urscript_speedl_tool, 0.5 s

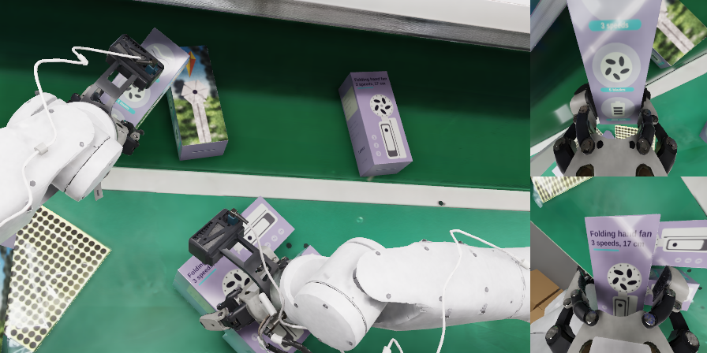R 127 736 104, -36 93 12, 68 17 72, 120. L -60 733 356, 13 82 56, 84 20 -50, 67. Camera 849, 22 91 35, 97 -23 0

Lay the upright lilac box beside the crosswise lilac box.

speedl(in_tool([0.006, 0.011, -0.095, 0.03, 0.01, 0.01]), a=5) # right
rq_move(0) # right
speedl(in_tool([0.072, 0.124, -0.075, -0.05, 0.57, 0.89]), a=5) # left
rq_move(160) # left
